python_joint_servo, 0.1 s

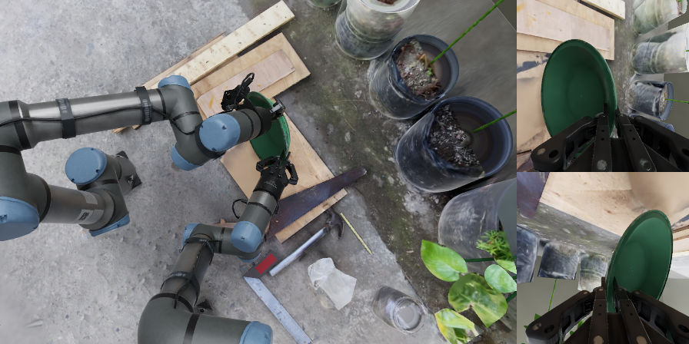R joints -39 -108 -136 36 74 182, 524 22 201, 75 49 -45, -59 81 -9, 11. L joints -100 -88 -118 -29 103 -100, 552 123 279, 60 12 -79, 80 2 61, 11. Camera 339 -129 1202, 9 15 -99, 86 -52 0
right.servo_j([-0.685, -1.886, -2.367, 0.627, 1.298, 3.168])
right.gripper.move(0.011)
left.servo_j([-1.753, -1.543, -2.052, -0.498, 1.799, -1.751])
left.gripper.move(0.011)

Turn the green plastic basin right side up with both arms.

right.servo_j([-0.766, -1.800, -2.284, 0.294, 1.460, 3.296])
right.gripper.move(0.000)
left.servo_j([-1.736, -1.655, -1.828, -0.850, 1.771, -1.748])
left.gripper.move(0.000)
